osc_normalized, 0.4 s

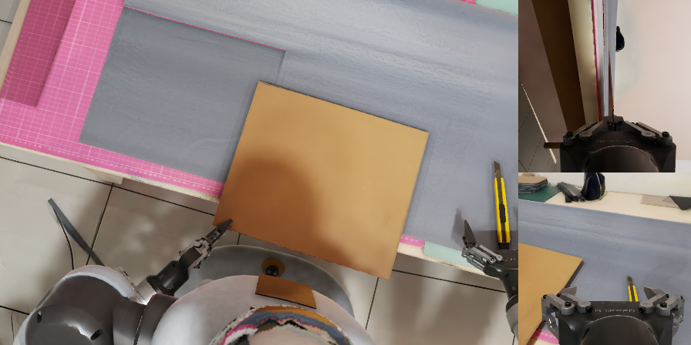R 297 -344 134, 78 21 -59, 26 -96 0, 102. L 185 120 25, 86 -52 -1, 0 -1 100, 2. Camera 99 36 1211, 16 4 -99, 24 -97 0

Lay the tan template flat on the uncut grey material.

[0.000, 0.000, 0.000, 0.000, 0.000, 0.000, -1.00, -0.015, -0.182, -0.048, -0.002, -0.001, 0.001, 1.00]
